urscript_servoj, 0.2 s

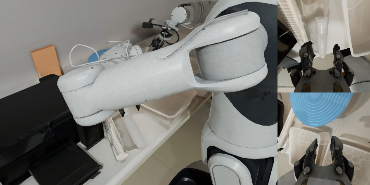R joints -11 -28 6 -95 7 17 41, 526 -250 167, 50 34 -80, 23 -94 -25, 41. L joints 17 -52 -2 -102 13 36 -75, 353 132 84, 1 -2 -100, -46 -89 1, 64. Camera -93 616 664, 51 -62 -59, -78 -63 0
servoj([-0.1949, -0.4804, 0.1088, -1.6607, 0.1274, 0.2890, 0.7201]) # right
rq_move(167) # right
servoj([0.3035, -0.9115, -0.0328, -1.7854, 0.2286, 0.6360, -1.3097]) # left
rq_move(119) # left

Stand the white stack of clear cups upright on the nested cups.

servoj([-0.1918, -0.4838, 0.1109, -1.6557, 0.1282, 0.2874, 0.7229]) # right
rq_move(190) # right
servoj([0.2668, -0.9100, 0.0133, -1.7882, 0.2078, 0.6434, -1.3007]) # left
